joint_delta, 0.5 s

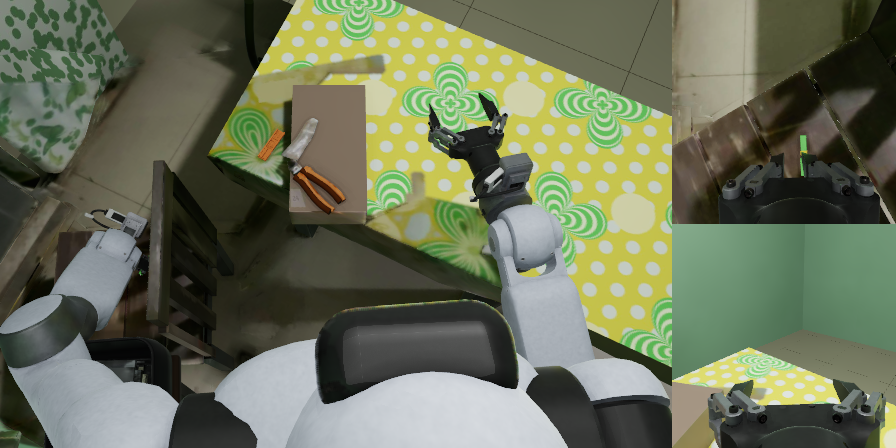R joints -75 76 30 115 14 -25 -7, 545 -214 839, 96 14 -26, 15 -99 0, 90. L joints 30 -54 45 -32 -44 23 9, 442 474 382, 24 13 -96, -45 -86 -23, 20. Camera 33 36 1736, 32 -3 -95, -8 -100 0

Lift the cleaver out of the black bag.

R500470481500533507531500 L498627484289484573480501
